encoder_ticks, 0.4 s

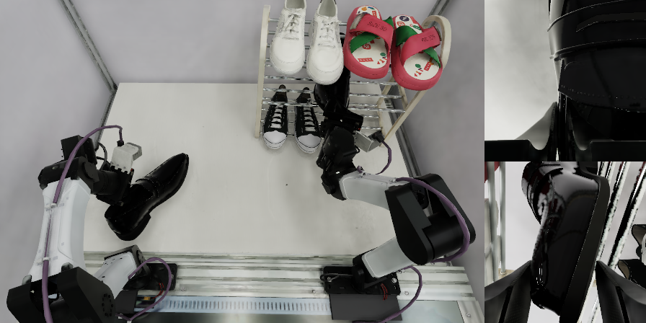R joints 21 90 35 59 44 79, 436 -236 242, 92 -39 6, 0 -15 -99, 49. L joints 19 60 51 -62 16 39, 190 347 138, 38 -18 -91, -38 -92 3, 4. Camera -119 15 861, 51 1 -86, 2 -100 -1
2286,3071,2452,2715,2551,2950,49,2264,2733,2623,1337,2229,2491,4

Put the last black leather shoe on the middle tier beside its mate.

2285,3113,2446,2801,2543,2965,7,2273,2759,2673,1266,2379,2775,0
